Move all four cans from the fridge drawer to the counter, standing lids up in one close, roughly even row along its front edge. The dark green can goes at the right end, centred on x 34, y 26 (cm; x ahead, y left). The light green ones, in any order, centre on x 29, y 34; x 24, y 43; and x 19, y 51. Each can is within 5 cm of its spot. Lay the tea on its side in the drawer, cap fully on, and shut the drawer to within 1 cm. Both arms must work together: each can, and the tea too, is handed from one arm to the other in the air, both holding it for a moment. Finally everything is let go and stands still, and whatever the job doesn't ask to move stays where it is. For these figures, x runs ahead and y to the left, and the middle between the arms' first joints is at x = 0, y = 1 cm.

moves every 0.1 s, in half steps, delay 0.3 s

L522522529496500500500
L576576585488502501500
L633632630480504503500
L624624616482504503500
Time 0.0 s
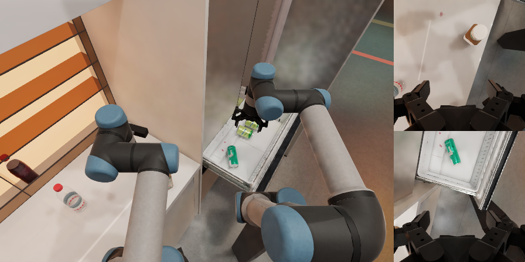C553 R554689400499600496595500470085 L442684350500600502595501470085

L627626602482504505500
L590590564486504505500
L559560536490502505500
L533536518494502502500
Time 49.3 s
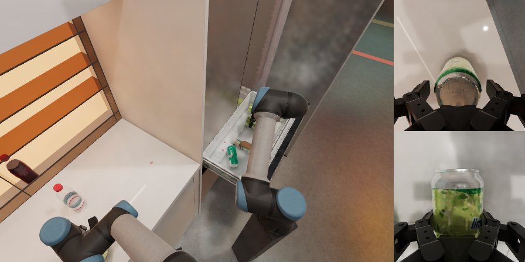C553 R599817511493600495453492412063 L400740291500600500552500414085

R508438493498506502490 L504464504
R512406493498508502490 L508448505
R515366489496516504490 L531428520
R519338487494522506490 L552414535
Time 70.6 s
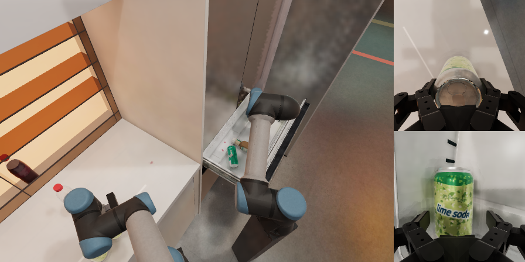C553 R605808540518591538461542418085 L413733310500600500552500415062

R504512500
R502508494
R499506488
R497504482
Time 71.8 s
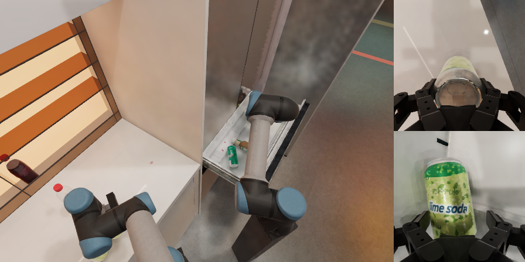C553 R605813538517591538461542418085 L413733310500600500552500415062

R495490490
R495490490
R495490492
R495492492
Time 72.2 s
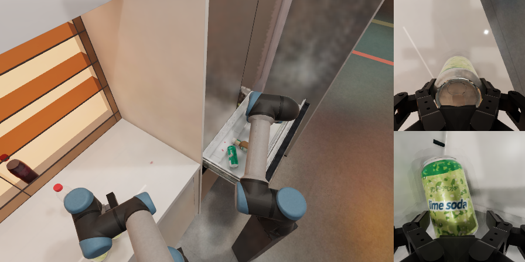C553 R604813537517591538461542418085 L413733310500600500552500415062

R495492492
R496492494
R498490494
R498490494
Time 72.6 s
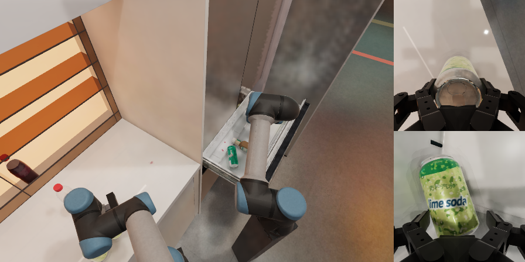C553 R604813535517591538461542418085 L413733310500600500552500415062

R498490494
R498490494
R496490494
R496490494
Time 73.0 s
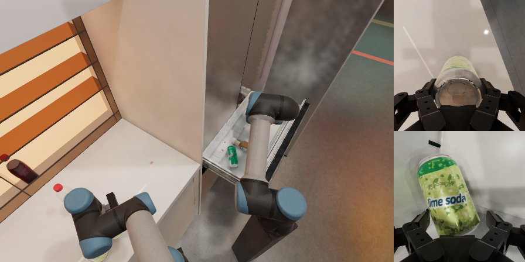C553 R603813535517591538461542418085 L413733310500600500552500415062

R496490494
R498490496
R500490496
R500490498
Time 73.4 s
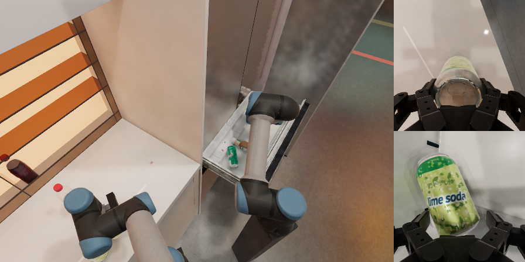C553 R603813534517591538461541418085 L413733310500600500552500415062

R500490500
R500490500
R500490502
R500492502
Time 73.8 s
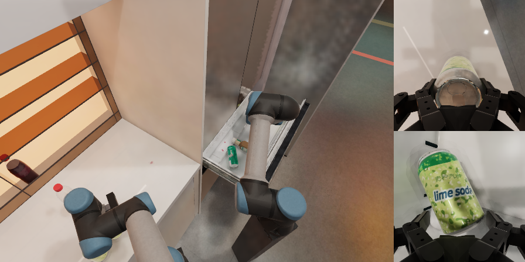C553 R603813533517591538461541418085 L413733310500600500552500415062

R500494502
hold
hold
hold
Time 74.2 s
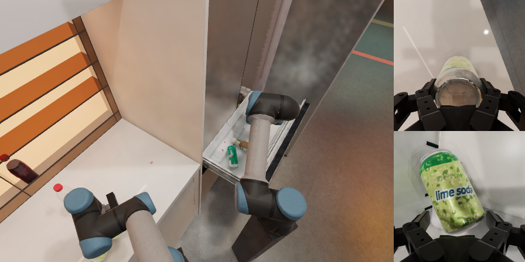C553 R603812533517591538461542418085 L413733310500600500552500415062

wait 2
R500506496494488498500 L500506500
R499508492486478495500 L500512500
R503512490480468493500 L500518500
R507512491477460491500 L500522500
R516512495475456490500 L500524500
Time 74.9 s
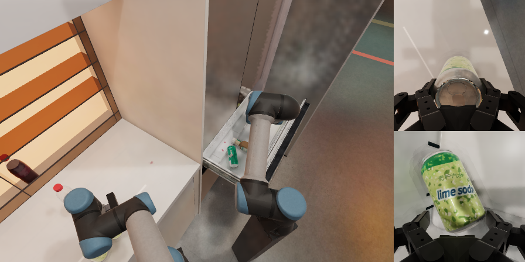C553 R602812533517591538462541417085 L413734310500600500552500415062

R520512499475454490500 L500524498
R526514502473454490500 L502524498
R530516506473454490500 L502522498
R537522508473454492500 L502526498
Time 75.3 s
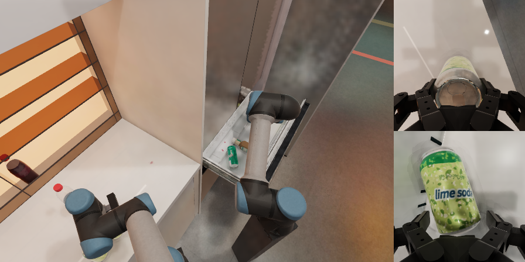C553 R603813532515594532477534409085 L413736311500600500552500415062

R541524509473456492500 L502530498
R535522508480464493500 L502526498
R526520504486476495460 L502520498498500500522
R518516503490486497460 L502516498498500500522
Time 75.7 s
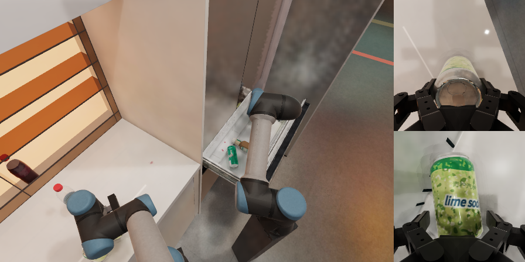C553 R606814533514596524496525403085 L413738311500600500552500415062

R512514499494492498460 L502510498500500500522
R508512499 L502508498500500500522
R506510498498498500460 L502504498500500500521
R504508498498500500460 L502504498500500500506
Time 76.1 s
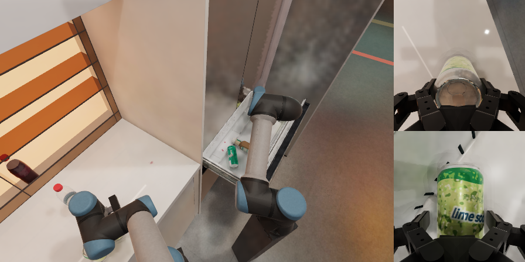C553 R609816534514597519508518402079 L413740311500600500552500415063

R502508496498500500460 L502504498
R502506496498502500460
R499492492 L500492498
R495478488 L500482500
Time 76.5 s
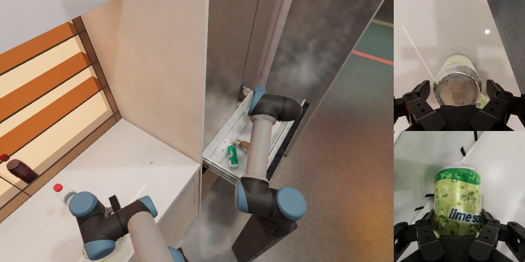C553 R609816534514597519510517402063 L413741311500600500552501415084

R491446483498506504490 L504464502
R487414479498508506490 L508446505
R478378465499518512490 L531426516
R469350454497524516490 L550410527
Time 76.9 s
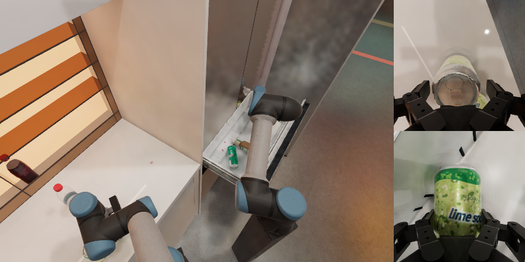C553 R609815533514597518510517402063 L413741310500600500552500415085

R459342431495536522490 L575400539
R466374442497530520490 L564420534
R459380427495536522490 L577418537
R456394417492542525490 L579420539
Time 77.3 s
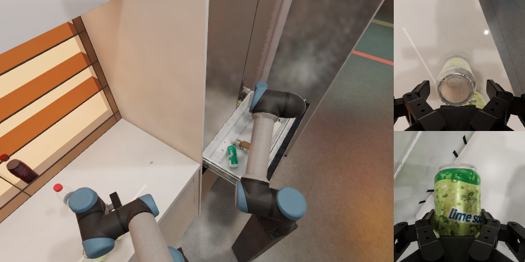C553 R607804529511598516503515401063 L416733312500600500552500415085

R452396405490548529490 L587416542
R447400395486552531490 L591412544
R445402389484556533490 L593410544
R442404386482556531490 L595410544500500498500
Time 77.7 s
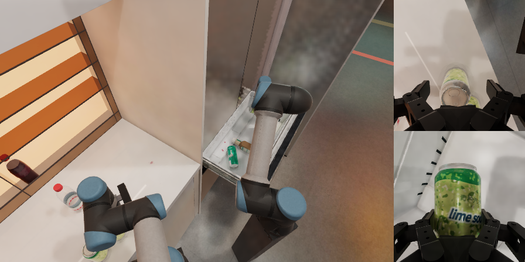C553 R602790521503599512488512401063 L425724316500600500552500415085

R442406384480558531490 L595410544
R442406384478558530490 L597410546504502494500
R442406384478558530490 L597410546505502492500
R442406384476558528490 L599410546507502489500
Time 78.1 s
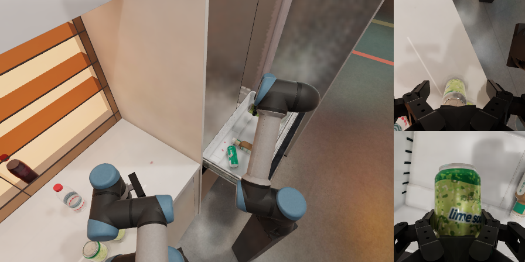C553 R596779508492600505466502406063 L436714322500600500552500415085

R440406384474558528490 L599410546509502485500
R440408382472556526490 L599410546509502483500
R440408382470556526490 L599410546509502483500
R442408382468556524490 L599410546511502481500
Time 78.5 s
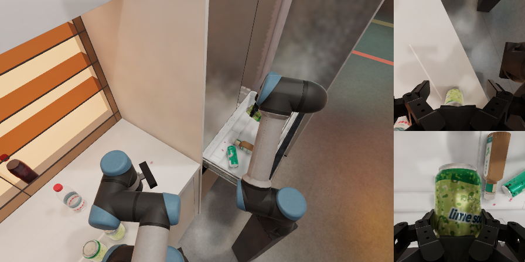C553 R589769494481598499445488417063 L448704327503600501551500414085

R442408382465554522490 L599410546511502481500
R442408382463554522490 L599410546511502481500
R440408382463554520490 L599410546511502481500
R440408382461554521490 L599410546511502481500
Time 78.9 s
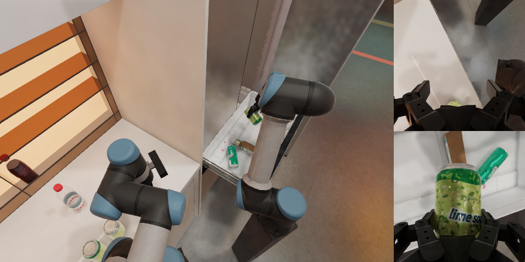C553 R582758480469595492430472434063 L459694333510599505551500414085

R440410382459552519490 L599410546511502481500
R442410382459552519490 L599410548511502481500
R442410382457550517490 L599410548511502481500
R442410382455548515490 L599410548511502481500
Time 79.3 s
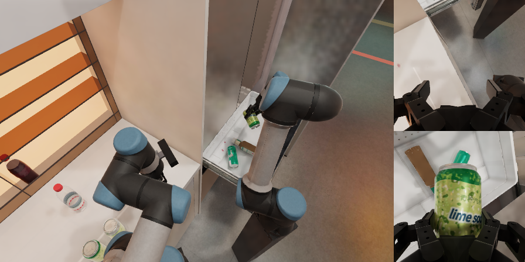C553 R576748466459590485421457456063 L471684338517598509550499413085

R442410382453548515490 L599408548511502481500
R440410382451546513490 L599408548511502481500
R440410382451546513490 L601408547511502479500
R440410382449544513490 L601408545511502479500
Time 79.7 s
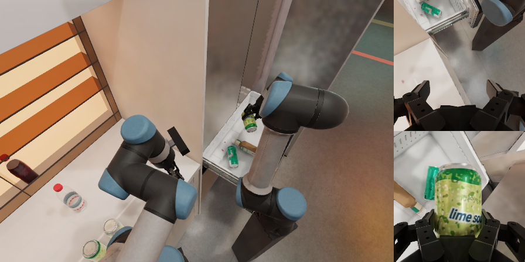C553 R569737452449583479418445482063 L483674344525596513549499413085

R440412382449544511490 L601410545511502479500
R442412382447542512490 L599410546513502481500
R442412382447540510490 L599410546513502481500
R447418389449536509490 L593414544511502483500
